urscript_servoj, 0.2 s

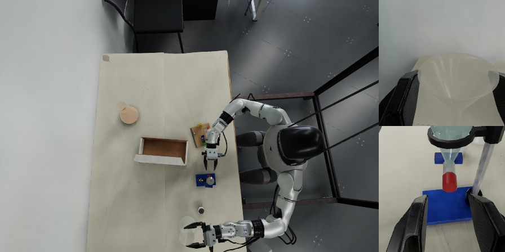R joints -61 -41 59 14 50 9 41, 308 45 93, 13 93 -35, 99 -14 -1, 35. L joints -45 73 -28 16 -78 5 12, 446 308 237, 100 1 -1, 1 -100 2, 59. Camera 417 89 1143, -2 -25 -97, -100 10 0
servoj([-1.0571, -0.7192, 1.0266, 0.2388, 0.8800, 0.1564, 0.7138]) # right
rq_move(148) # right
servoj([-0.7929, 1.2692, -0.4842, 0.2726, -1.3657, 0.0816, 0.2131]) # left
rq_move(76) # left

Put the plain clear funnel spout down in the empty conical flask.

rq_move(144) # right
servoj([-0.7941, 1.2420, -0.5037, 0.2989, -1.3321, 0.0634, 0.2254]) # left
rq_move(113) # left
